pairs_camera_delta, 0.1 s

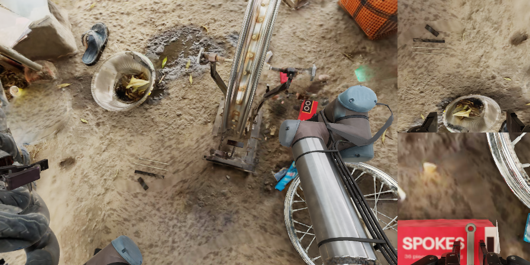R 439 17 781, 6 34 94, -36 89 -30, 26. L -408 69 456, 11 -19 97, -99 -10 9, 87. Camera 845, -8 -29 -95

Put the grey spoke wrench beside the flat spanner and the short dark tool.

R: position x=-1 y=+2 z=+3 rotation rx=-0.1 ry=+0.0 rz=+0.0 grip=+1
